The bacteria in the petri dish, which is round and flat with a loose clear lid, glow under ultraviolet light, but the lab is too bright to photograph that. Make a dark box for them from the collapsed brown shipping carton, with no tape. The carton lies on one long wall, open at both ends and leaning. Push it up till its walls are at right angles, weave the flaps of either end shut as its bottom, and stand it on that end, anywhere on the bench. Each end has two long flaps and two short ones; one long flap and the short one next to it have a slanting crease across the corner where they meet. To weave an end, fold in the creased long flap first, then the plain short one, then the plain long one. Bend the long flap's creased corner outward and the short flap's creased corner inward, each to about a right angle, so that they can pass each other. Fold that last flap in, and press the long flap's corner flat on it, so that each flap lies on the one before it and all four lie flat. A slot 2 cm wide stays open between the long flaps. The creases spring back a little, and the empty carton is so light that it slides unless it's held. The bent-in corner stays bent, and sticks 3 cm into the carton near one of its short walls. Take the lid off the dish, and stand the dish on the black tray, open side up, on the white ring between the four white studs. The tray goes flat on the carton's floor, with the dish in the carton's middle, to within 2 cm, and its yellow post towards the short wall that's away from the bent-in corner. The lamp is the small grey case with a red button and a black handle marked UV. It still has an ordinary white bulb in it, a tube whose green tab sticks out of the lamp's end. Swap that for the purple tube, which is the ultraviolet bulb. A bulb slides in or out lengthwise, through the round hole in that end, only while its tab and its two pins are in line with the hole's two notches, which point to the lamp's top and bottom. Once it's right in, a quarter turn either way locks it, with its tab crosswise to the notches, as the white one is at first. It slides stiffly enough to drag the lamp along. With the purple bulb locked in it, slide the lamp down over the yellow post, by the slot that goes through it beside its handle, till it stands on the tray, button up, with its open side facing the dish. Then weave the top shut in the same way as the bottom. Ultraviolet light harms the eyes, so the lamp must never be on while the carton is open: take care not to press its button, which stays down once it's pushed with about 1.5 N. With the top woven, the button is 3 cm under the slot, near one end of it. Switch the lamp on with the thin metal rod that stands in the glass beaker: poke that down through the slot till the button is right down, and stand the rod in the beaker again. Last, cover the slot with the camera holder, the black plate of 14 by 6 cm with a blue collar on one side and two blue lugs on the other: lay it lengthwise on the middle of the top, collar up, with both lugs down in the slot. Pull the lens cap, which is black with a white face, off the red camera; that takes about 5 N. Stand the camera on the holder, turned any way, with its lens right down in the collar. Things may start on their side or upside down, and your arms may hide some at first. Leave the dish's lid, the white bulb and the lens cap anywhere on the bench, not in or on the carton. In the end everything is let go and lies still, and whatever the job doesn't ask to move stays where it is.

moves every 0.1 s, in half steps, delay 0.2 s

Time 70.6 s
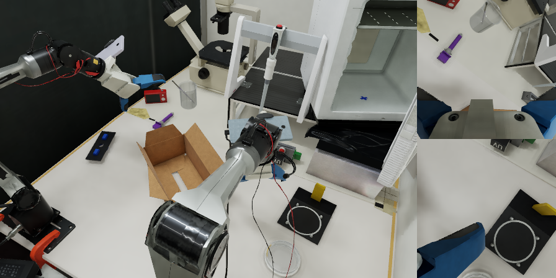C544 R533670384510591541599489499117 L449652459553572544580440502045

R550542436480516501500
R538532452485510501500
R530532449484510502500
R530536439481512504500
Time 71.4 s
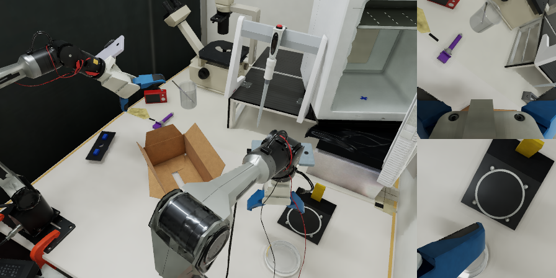C544 R542680366511597523599493485117 L449652459553572544580440502045

R515540427480510507500
R512534440483508506500
R511528449485508505500
R511524455487508506500
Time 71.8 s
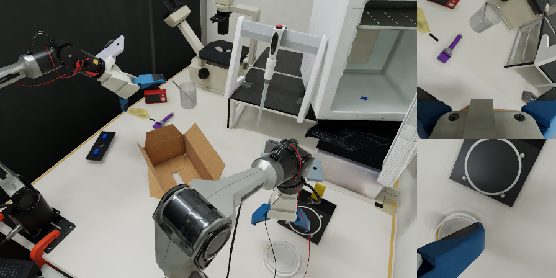C544 R544684357507599515598496479117 L449652459553572544580440502045

R510522457489508506500
R508520462490506505500
R508518469492504503500
R506516472492504503500
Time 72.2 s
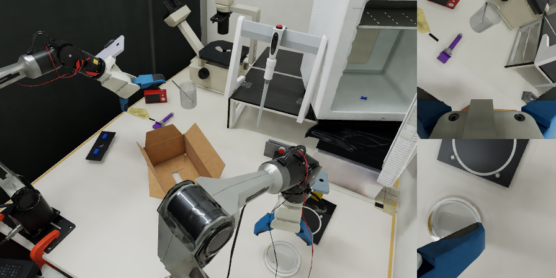C544 R545687351505599510597498474117 L449652459553572544580440502045

R506516474493504502500
R505516476493502502500
R506514474493502502500
R507512477495504502500
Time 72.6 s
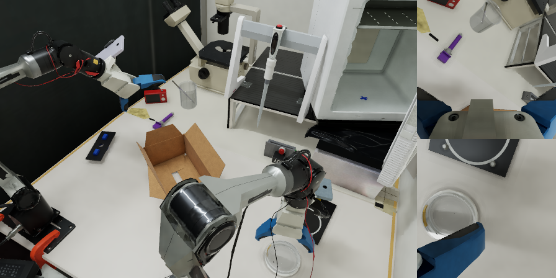C544 R545689347503600507596499471117 L449652459553572544580440502045

R506510483
R504508489
R503508493
R503508493
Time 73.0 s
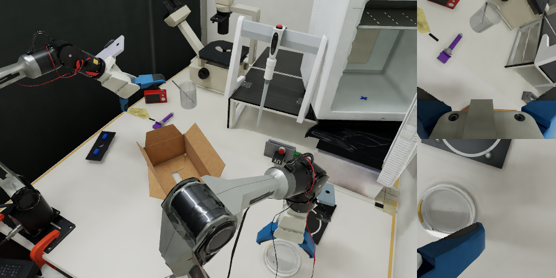C544 R546690345502600506595500469117 L449652459553572544580440502045

R503508493
R505506493
R504502495
R503500497
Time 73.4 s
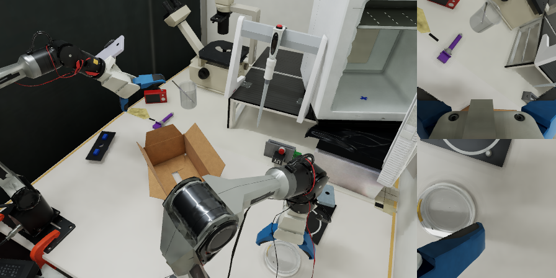C544 R545690345501600505595500469117 L449652459553572544580440502045

hold
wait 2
R502518501498502499500
R502532501497504501500
R503538503497506501500
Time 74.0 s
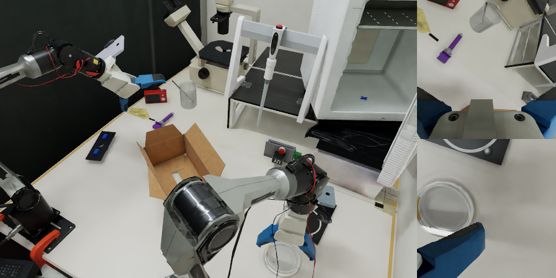C544 R546691344501600504595500469117 L449652459553572544580440502045

R506526507501506498500
R507520509501506496500
R505518508503506497500
R505520508501506498500
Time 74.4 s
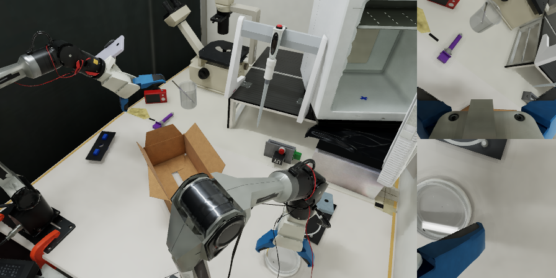C544 R545696343500600502595500468117 L449652459553572544580440502045

R503518508
R505518508501506498500
R503518508
R503516508503504499500
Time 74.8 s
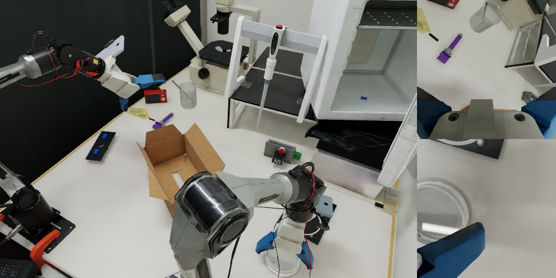C544 R546699343500600501594500465117 L449652459553572544580440502045

R503510508503504499488
R503504508503504499488
R503500508503502499494
R503500508
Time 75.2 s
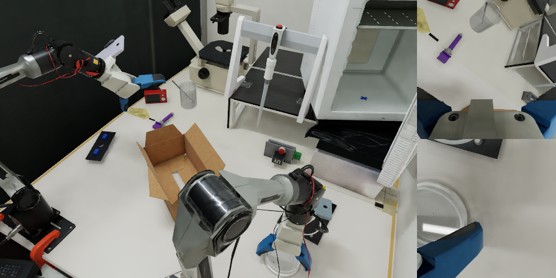C544 R546701343501600501593500465109 L449652459553572544580440502045

R503500508
R503500510
R502500507503502499489
R502500507501502498489
R500500504500502500494
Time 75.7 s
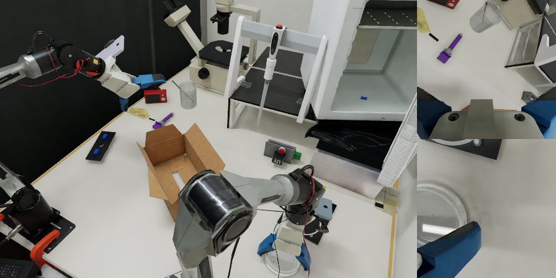C544 R546701343501600501593500464103 L449652459553572544580440502045

hold
hold
hold
R502498501500500500489
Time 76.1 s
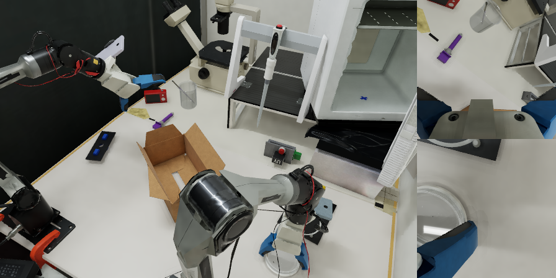C544 R546702343501600502593500463095 L449652459553572544580440502045

R502498501500500500489
R500498500500500500494
hold
hold
